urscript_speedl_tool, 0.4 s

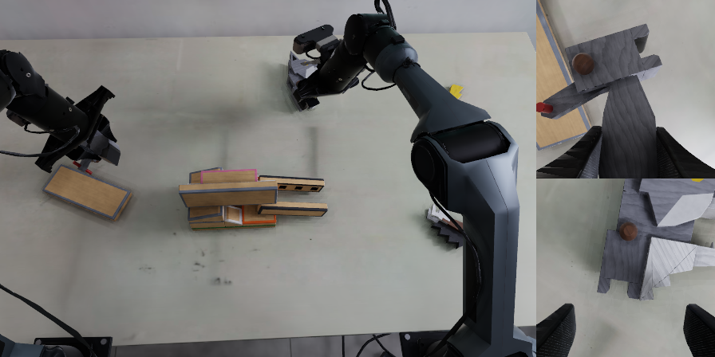R 120 649 511, -22 96 20, 84 8 54, 72. L -287 608 360, 20 97 13, 59 -23 78, 36. Camera 717, 2 90 44, 100 -2 0

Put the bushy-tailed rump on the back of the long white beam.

speedl(in_tool([0.000, 0.000, 0.000, 0.00, 0.00, 0.00]), a=5) # right
rq_move(66) # right
speedl(in_tool([0.036, 0.035, -0.008, -0.43, -0.28, -0.48]), a=5) # left
rq_move(255) # left
